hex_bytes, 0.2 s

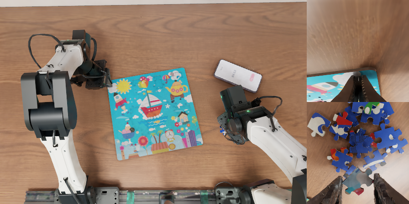R 251 839 201, 14 97 18, 57 7 -82, 36. L -179 870 373, 36 93 -2, 7 0 100, 0. Camera 890, -1 95 33, 100 2 0

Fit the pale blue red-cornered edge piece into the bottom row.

7737B07C18507E163FA86800800800800800800FFF
